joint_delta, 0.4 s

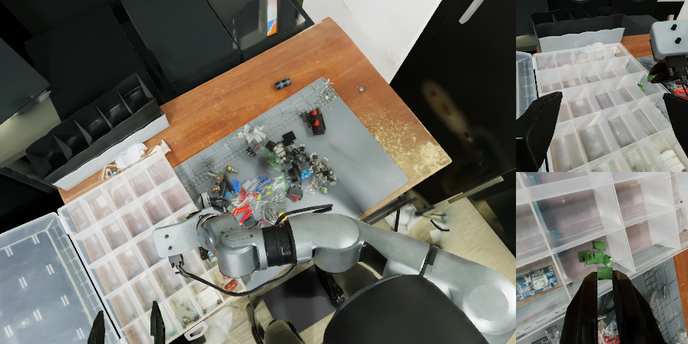R joints -98 16 53 48 17 69 22, 323 142 63, 43 27 -86, 90 -24 37, 10. L joints -7 24 66 -37 -5 59 -82, 221 288 155, 91 -34 -25, -34 -94 6, 82. Camera 161 79 748, 26 -13 -96, -49 -87 -1

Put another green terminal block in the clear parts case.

R492561498687479354497512 L500500500500500500500501
